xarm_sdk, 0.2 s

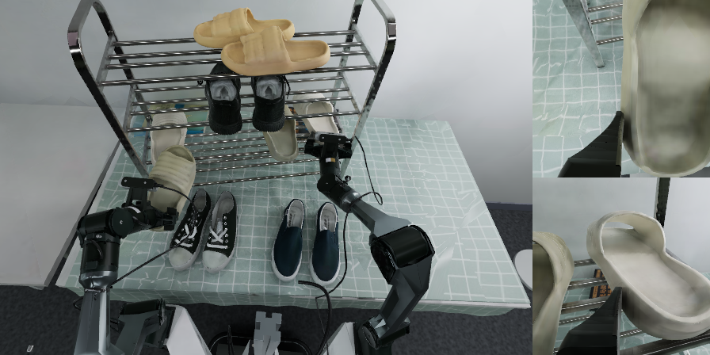R 527 -170 238, 98 -5 -17, -6 -100 -1, 86. L 220 288 239, 55 -6 -84, -8 -100 3, 85. Camera -113 10 907, 57 1 -82, 5 -100 3
right.set_servo_cartesian([527.2, -169.9, 238.2, -176.0, -80.1, -7.1])
right.set_gripper_position(767)
left.set_servo_cartesian([219.9, 288.1, 239.1, 178.2, -33.2, -3.3])
left.set_gripper_position(760)

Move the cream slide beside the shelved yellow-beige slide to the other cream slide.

right.set_servo_cartesian([510.8, -170.9, 243.3, -178.3, -80.6, -4.8])
right.set_gripper_position(399)
left.set_servo_cartesian([210.4, 299.1, 242.8, 178.8, -36.2, -0.5])
left.set_gripper_position(668)
